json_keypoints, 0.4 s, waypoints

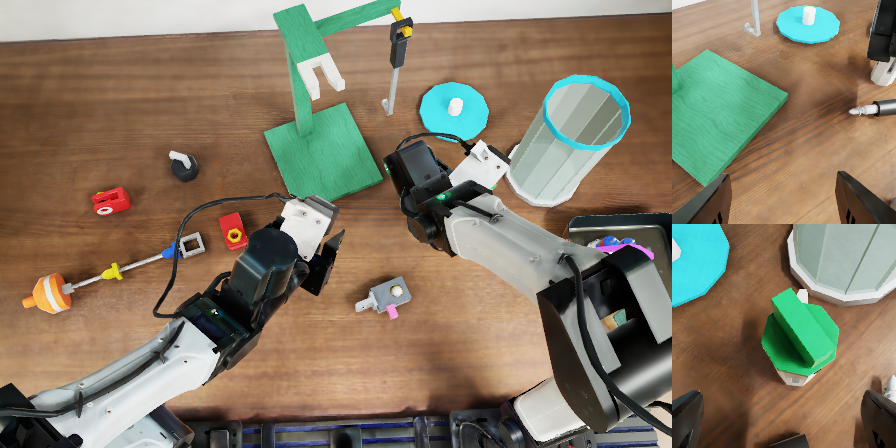R 352 -204 92, 51 -46 -72, -69 -72 -3, 78. L 285 20 143, 72 -49 -50, -55 -83 2, 53. Camera -1 5 890, 36 0 -93, -4 -100 -1
{"right": {"points": [290.9, -148.0, 179.4, 386.2, -168.2, 93.8, 318.5, -238.9, 91.2]}, "left": {"points": [198.6, 78.7, 202.5, 264.5, -10.2, 143.5, 304.6, 50.3, 141.9]}}

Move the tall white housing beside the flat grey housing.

{"right": {"points": [289.6, -149.6, 174.1, 383.5, -173.8, 88.5, 316.1, -243.2, 88.8]}, "left": {"points": [198.6, 78.6, 202.5, 264.3, -10.7, 143.7, 304.9, 50.7, 142.0]}}
